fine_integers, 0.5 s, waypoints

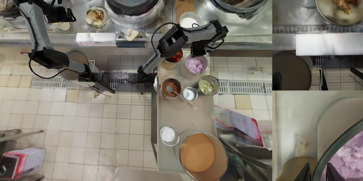R 150 -574 124, -2 1 -100, -98 -21 2, 21. L 272 256 317, 45 0 -89, 2 -100 2, 98. Camera -263 -228 870, 19 7 -98, 4 -100 -6
15022,-57424,12353,24342,-19733,-339,2083,27248,25612,31711,30466,421,7189,9820

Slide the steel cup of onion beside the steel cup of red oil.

14892,-57487,12995,24381,-19770,-392,0,27255,25610,31727,30461,419,7205,9820
